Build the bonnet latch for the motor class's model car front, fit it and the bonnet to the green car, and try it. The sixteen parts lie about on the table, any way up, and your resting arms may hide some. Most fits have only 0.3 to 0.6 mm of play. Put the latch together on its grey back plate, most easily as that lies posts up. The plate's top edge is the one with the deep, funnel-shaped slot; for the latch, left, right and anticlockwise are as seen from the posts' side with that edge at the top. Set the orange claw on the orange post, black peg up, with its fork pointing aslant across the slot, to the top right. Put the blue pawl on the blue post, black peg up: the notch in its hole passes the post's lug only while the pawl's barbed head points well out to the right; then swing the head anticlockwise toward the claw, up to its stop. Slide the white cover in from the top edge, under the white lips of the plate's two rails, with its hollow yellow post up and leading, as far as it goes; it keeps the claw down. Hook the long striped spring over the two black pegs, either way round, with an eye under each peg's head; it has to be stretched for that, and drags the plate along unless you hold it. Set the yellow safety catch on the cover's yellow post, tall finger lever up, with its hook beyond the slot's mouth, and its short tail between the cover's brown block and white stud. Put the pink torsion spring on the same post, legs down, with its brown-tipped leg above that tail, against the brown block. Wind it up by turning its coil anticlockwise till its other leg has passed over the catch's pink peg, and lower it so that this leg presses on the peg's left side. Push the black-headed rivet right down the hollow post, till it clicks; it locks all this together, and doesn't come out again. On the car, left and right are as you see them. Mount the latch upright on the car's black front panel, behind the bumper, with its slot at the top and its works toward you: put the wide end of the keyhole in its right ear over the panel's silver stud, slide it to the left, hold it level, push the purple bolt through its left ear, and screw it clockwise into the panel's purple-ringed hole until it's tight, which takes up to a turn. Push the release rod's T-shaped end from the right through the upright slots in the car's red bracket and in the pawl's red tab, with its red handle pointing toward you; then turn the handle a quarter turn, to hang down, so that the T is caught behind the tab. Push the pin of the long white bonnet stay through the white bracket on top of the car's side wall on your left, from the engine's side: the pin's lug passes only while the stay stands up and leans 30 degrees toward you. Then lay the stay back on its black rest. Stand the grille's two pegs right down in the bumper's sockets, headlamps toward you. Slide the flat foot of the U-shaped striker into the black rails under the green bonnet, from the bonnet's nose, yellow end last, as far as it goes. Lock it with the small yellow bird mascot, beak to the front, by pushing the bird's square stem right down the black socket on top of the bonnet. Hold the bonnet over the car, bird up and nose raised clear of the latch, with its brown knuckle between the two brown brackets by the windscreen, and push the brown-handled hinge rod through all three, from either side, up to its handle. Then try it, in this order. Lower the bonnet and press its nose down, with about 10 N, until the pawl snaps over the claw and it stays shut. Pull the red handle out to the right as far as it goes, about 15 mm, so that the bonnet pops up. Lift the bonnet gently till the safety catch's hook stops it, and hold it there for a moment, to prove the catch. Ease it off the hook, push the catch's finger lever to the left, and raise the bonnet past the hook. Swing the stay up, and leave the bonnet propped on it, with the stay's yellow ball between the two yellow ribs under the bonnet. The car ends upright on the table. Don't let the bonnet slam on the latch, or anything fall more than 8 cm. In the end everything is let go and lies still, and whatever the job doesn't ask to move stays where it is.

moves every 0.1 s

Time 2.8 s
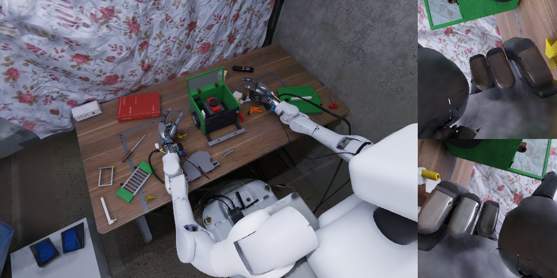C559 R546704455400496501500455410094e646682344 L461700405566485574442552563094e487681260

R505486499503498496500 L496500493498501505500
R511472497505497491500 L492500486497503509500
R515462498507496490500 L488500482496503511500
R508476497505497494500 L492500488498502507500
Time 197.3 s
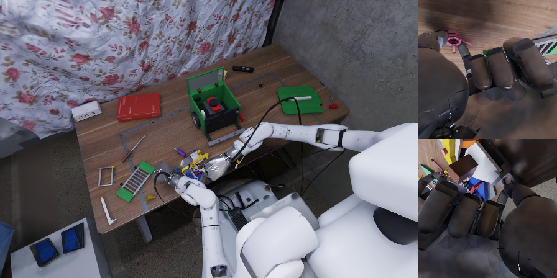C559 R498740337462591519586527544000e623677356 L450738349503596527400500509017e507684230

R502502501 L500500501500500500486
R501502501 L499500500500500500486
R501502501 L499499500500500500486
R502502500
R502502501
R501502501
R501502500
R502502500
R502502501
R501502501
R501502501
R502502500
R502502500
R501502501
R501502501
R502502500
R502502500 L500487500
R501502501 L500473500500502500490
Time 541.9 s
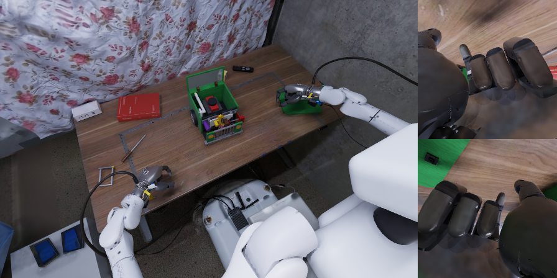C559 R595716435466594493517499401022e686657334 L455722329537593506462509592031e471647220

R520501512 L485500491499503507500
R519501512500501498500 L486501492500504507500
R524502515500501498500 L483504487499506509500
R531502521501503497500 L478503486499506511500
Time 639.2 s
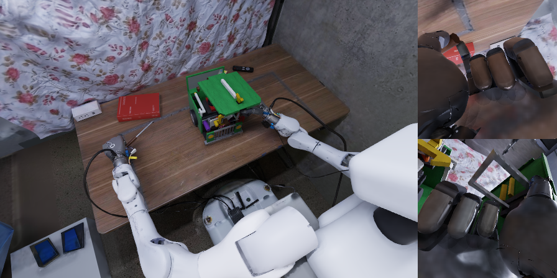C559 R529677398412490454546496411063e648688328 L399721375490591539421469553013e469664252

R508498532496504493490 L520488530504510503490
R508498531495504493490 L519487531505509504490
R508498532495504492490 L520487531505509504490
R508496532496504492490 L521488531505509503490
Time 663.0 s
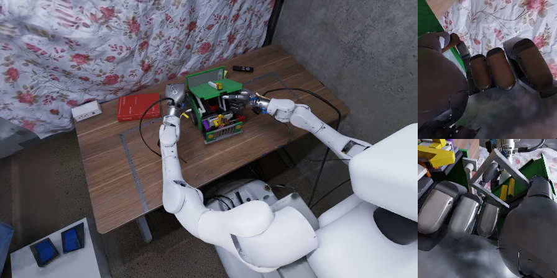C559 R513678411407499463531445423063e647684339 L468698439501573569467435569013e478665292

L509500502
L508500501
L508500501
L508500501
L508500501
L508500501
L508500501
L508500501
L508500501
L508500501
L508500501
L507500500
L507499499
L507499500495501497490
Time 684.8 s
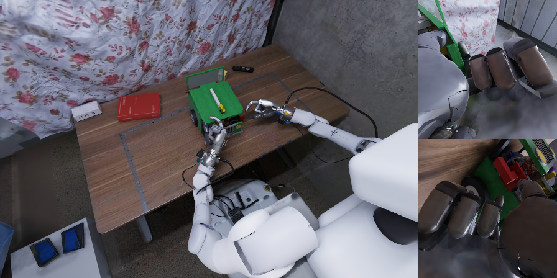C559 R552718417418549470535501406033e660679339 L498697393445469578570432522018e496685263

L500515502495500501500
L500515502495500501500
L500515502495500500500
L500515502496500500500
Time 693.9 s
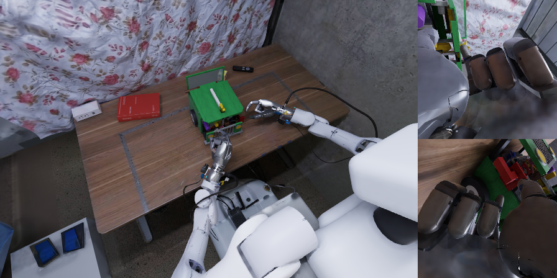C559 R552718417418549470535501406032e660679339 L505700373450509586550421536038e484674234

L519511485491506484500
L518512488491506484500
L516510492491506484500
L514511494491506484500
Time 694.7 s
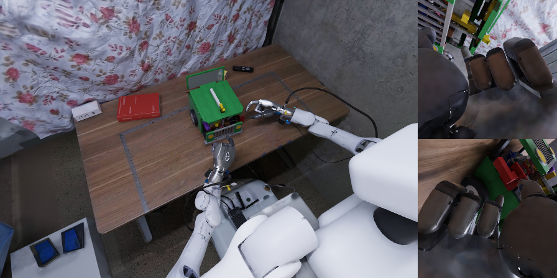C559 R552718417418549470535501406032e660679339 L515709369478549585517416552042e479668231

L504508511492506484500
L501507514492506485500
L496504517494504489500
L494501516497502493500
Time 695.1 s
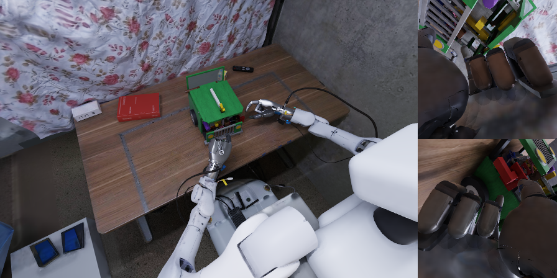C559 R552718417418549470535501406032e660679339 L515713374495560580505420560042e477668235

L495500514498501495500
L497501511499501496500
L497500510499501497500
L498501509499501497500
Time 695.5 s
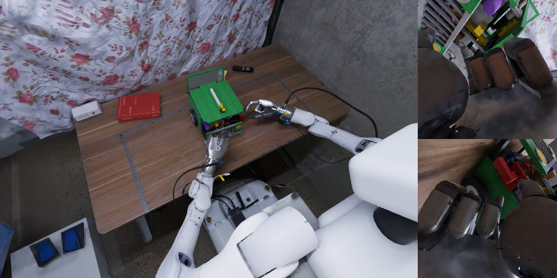C559 R552718417418549470535501406032e660679339 L514713378499562578502422562042e476669239

L498501508499501497500
L498501508499501497500
L499501507
L500500504
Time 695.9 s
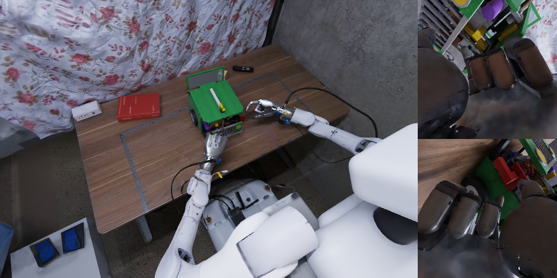C559 R552718417418549470535501406032e660679339 L513714381502563578500422563042e476670241

hold
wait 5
R495504500499499500500
R492507499497499500500
R490507499497498500500
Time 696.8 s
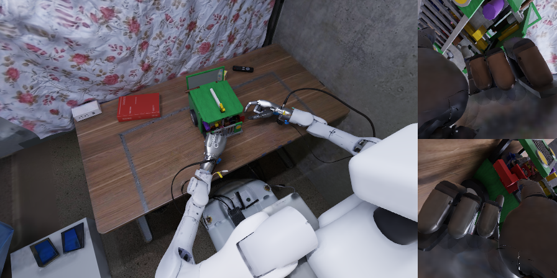C559 R550719417418548468536499407032e658679340 L513714381502563578500422563042e476670241

R492506499497499499500
R493505500
R493504498
R493504497
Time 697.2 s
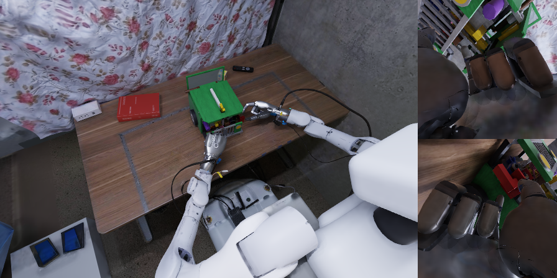C559 R547721417419548466537496407032e656680340 L513714381502563578500422563042e476670241

R494504498
R496504498
R498502499
hold
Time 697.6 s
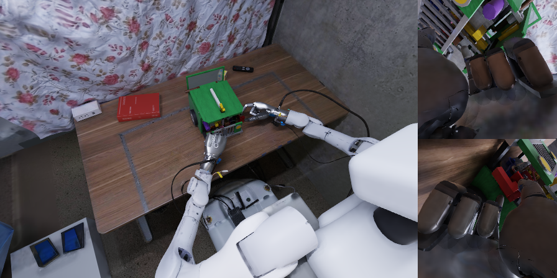C559 R546722416419548466537496407032e655680340 L513714381502563578500422563042e476670241

R500501500499500500467
R500501500499500500467
R500501500500499500492
R500501499500499500492
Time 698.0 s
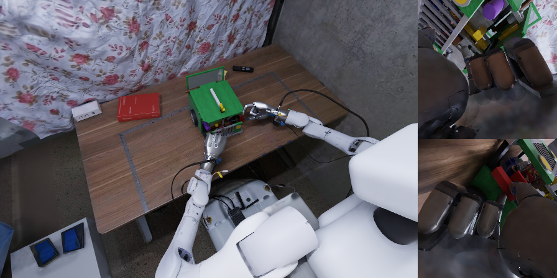C559 R546722416419548466537496407010e655680341 L513714381502563578500422563042e476670241

R500501499500500500492
hold
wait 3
R504501501
R507501502
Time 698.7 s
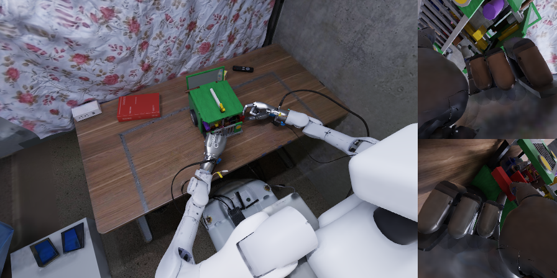C559 R546722417419547466537496407010e655680341 L513714381502563578500422563042e476670241

R507501502
R508501503
R509501504
R508501503
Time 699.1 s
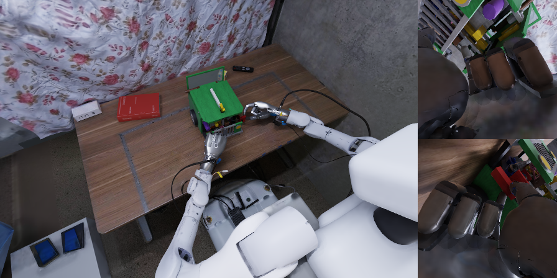C559 R547722417419547466537496407010e655680341 L513714381502563578500422563042e476670241

R508502504
R510502505
R509502504
R507503504
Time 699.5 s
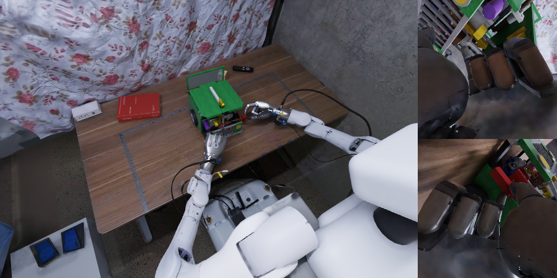C559 R548722417419547465538497407010e655680341 L513714381502563578500422563042e476670241

R507503504
R507503504
R506503504
R506503504
R506503504
R506503504
R506503504
R506503504
R506503504
R506503504
R506503504
R506503504
R506503504
R502503502
R498503500
R495503499
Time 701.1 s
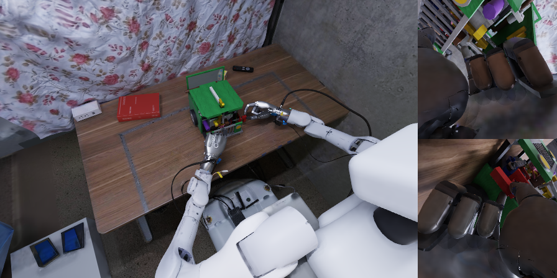C559 R548722417419547466538497407010e655680341 L513714381502563578500422563042e476670241

R492503498
R495503499499500499517
R499503500499500499517
R501503501500500499511
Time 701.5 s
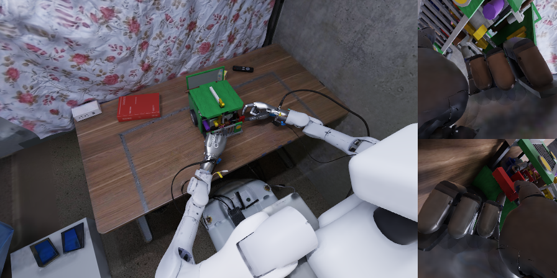C559 R546722416419548465537496407021e655680341 L513714381502563578500422563042e476670241

hold
hold
hold
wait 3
R512491503
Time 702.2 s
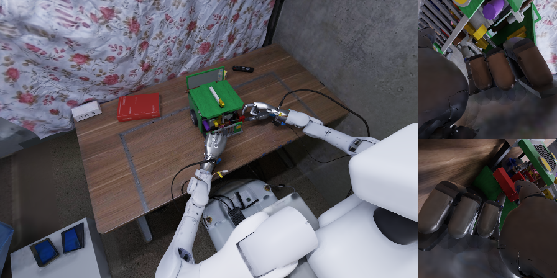C559 R547722417419548465538496407022e656680341 L513714381502563578500422563043e476670241

R524483505502500500500
R525477489509500499500
R520474469516499498500
R512477463518498498500
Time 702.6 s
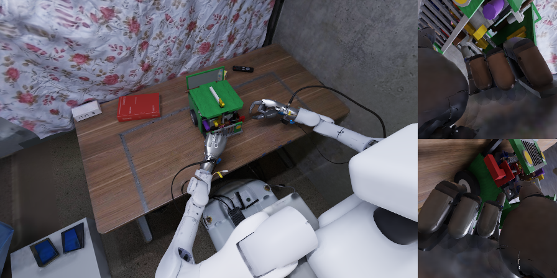C559 R554713413420553472538508408022e666676337 L513714381502563578500422563043e476670241

R508480470518498497500
R504480477518498497506
R503480481519498498506
R502482484519498498505
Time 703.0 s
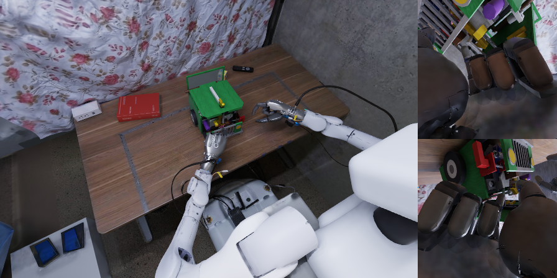C559 R556705402423563488542534416028e675672330 L513714381502563578500422563043e476670241

R501482486519498498500
R499481489519499498500
R499482491518499498500
R498483492518499498500
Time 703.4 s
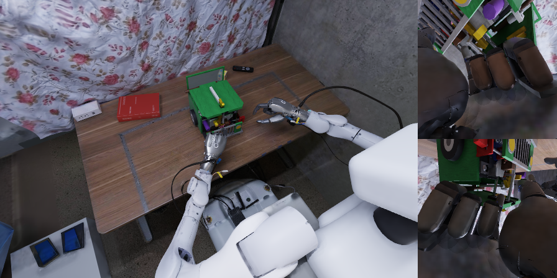C559 R555698398426567504545554429029e678670327 L513714381502563578500422563043e476670241

R497484494519499498500
R495484496519498498505
R494485498519498498505
R493485501519499498500
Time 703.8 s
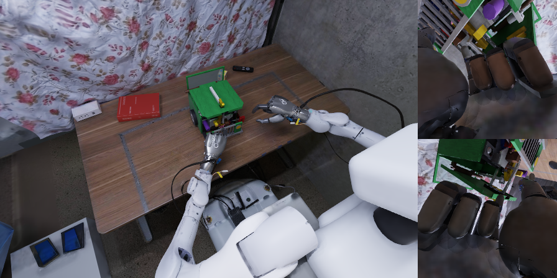C559 R553693396428566521549570448033e679669327 L513714381502563578500422563043e476670241

R492484503520499499500
R491484505520499499500
R490486506519499498500
R488487508519498498500
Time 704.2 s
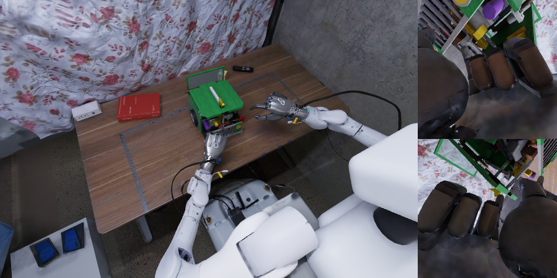C559 R550688398430560537553580471033e678669329 L513714381502563578500422563043e476670241

R487488511519498499500
R488492514514499499500
R490496513509500499500
R491497511506500500500
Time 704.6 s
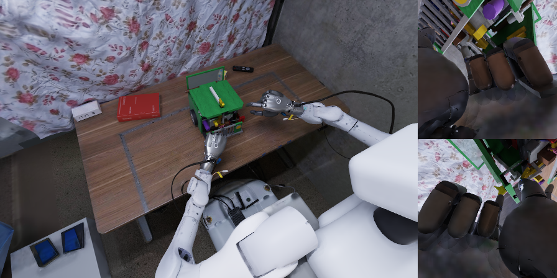C559 R545686402430554547555582487033e675670334 L513714381502563578500422563043e476670241

R493498509505500500500
R494499508504500500500
R495498507504500500500
R495498507504500500500
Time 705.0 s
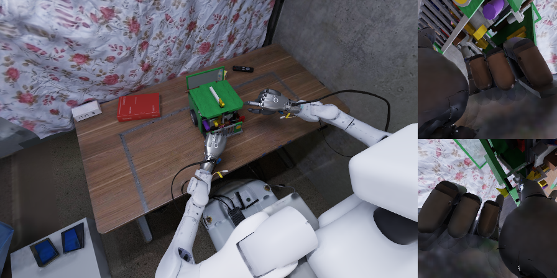C559 R543686405430552550556583492033e673671337 L513714381502563578500422563043e476670241

R495498507504500500500
R496499506
R498499503
R499499502
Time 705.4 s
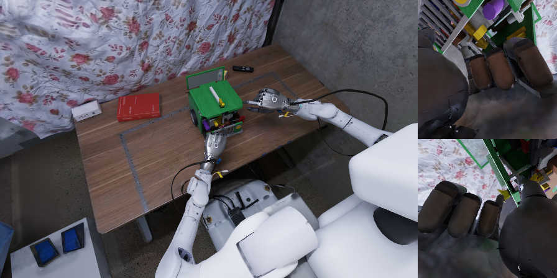C559 R542686406430550551556583495033e672671338 L513714381502563578500422563043e476670241

hold
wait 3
R494499503
R489499504
R488499505
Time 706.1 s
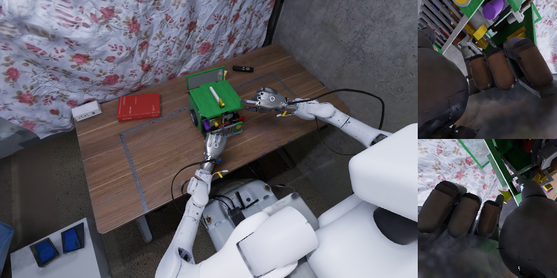C559 R539685407430550551556583495033e670672339 L513714381502563578500422563043e476670241

R490499504
R495499503
R496500502
R494501502
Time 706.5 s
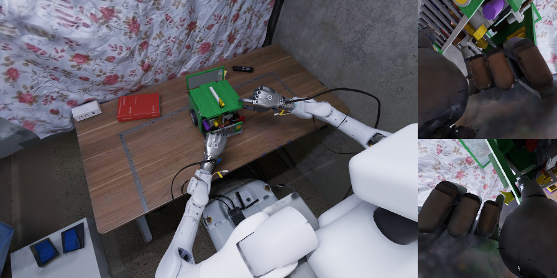C559 R537685409430550551555583495033e668672341 L513714381502563578500422563043e476670241

R493501502
R493500503
R494500502
R497500501499500500482
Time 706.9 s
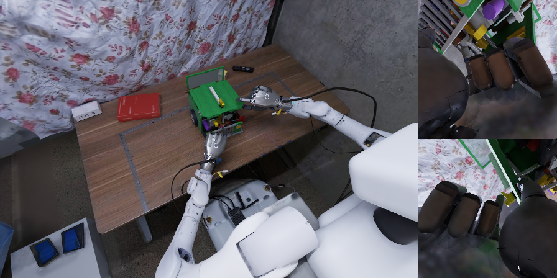C559 R535685410430550551555583495033e666673342 L513714381502563578500422563043e476670241

R499501500499500500482
R500501500500500500493
hold
hold
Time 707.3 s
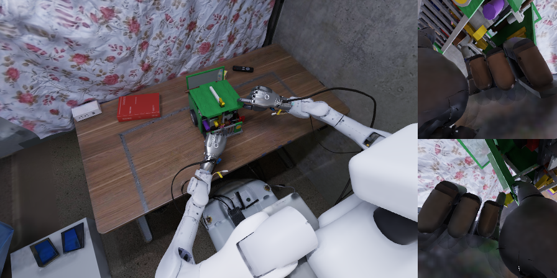C559 R535685409430550551555583494016e666673342 L513714381502563578500422563043e476670241

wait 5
R500497501499500500500
R499495502497500499500
R499493502497500499500
R500491502498500499500
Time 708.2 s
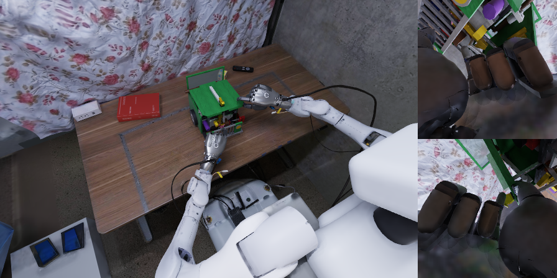C559 R534684410431553549556582491016e666673343 L513714381502563578500422563043e476670241

R500492502497500499500
R499492502497499498500
R499492502498499498500
R500490503498500499500
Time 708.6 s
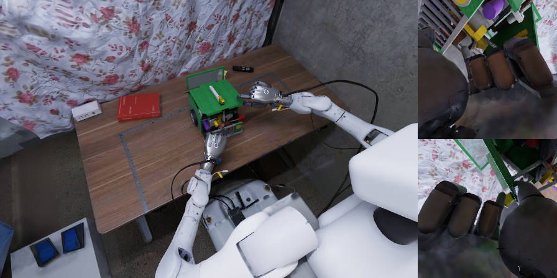C559 R534682411432557546558580487016e666672344 L513714381502563578500422563043e476670241

R500494502
R500495501
R500496501
R500496501
R500496501
R500496501
R500496501
R500496501
R500496501
R500496501
R500497501
R500497501
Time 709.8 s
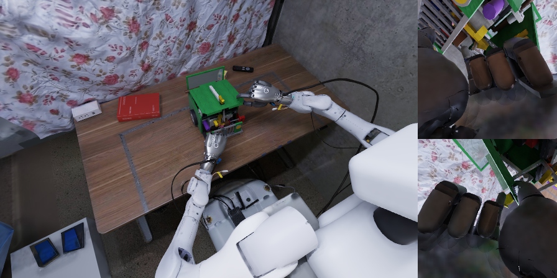C559 R534681411432558546559580486016e666671345 L513714381502563578500422563043e476670241

R500497501
R500497501
R500497501
R500497500
R500497500
R500497500
R500497501
R500497500
R500498500
R500497501
R500496501
R500496501
R500496501
R500496501
R500496501
R500496501
R500496501
R500496501
R499497501
R499497500
R499497500
R499498500
R499498500
R499498500
R499498500
R499498500
R499498500
R499498500
R499498500
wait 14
R501503498
R501506497502500501500
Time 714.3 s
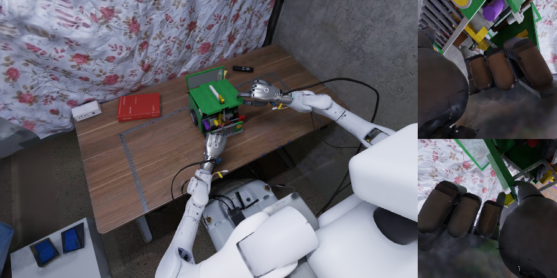C559 R534681411432557546558580487016e666671345 L513714381502563578500422563043e476670241

R501508497503500501500
R501510497503500501500
R502512499503500500500
R503515499503500500500
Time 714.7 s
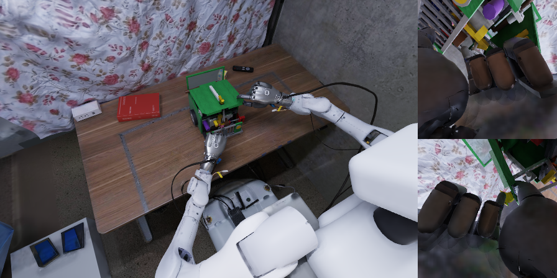C559 R534681410429551549555583493016e666672344 L513714381502563578500422563043e476670241

R503515499
R502515499
R502515499498501497500
R502515499498501497500
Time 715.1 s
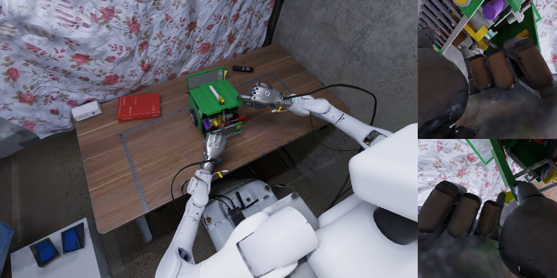C559 R534681410428549550554584494016e666673343 L513714381502563578500422563043e476670241

R502515499499501497500
R502515499499501496500
R502515499499500496500
R503515499499500496500
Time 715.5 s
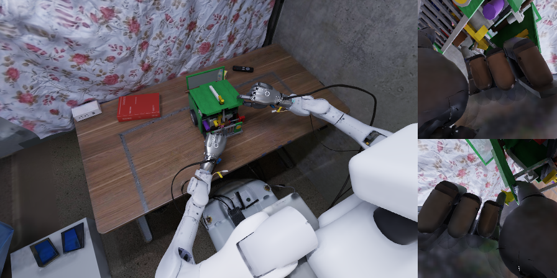C559 R534681410429549550554584494016e666673343 L513714381502563578500422563043e476670241

R503515499499500497500
R502515499498500497500
R502515499498501496500
R502515499499501496500
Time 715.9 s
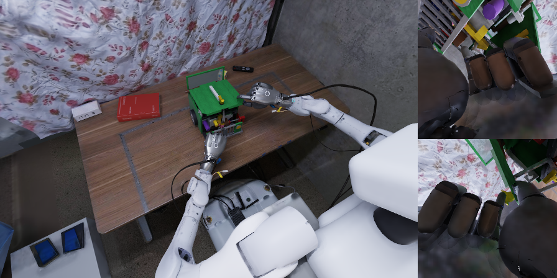C559 R534681410429549550554584493016e666673343 L513714381502563578500422563043e476670241

R502515499499500497500
R503515499499500497500
R502515499499500496500
R502515499499500496500
